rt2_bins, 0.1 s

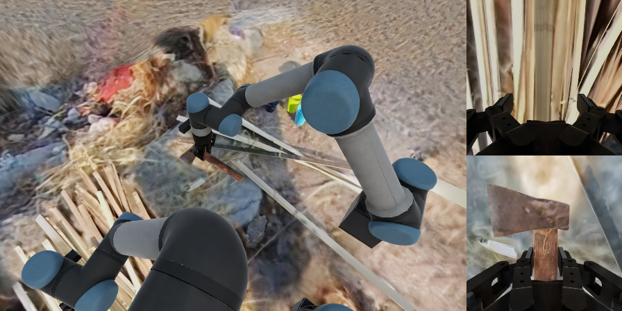R 659 -34 184, 0 0 -100, 1 -100 0, 29. L 561 554 167, -2 0 -100, 1 -100 0, 85. Camera 157 405 1042, 38 -47 -80, -78 -63 0

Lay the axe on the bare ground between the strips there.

0 115 105 125 129 129 128 254 128 128 128 128 128 128 1
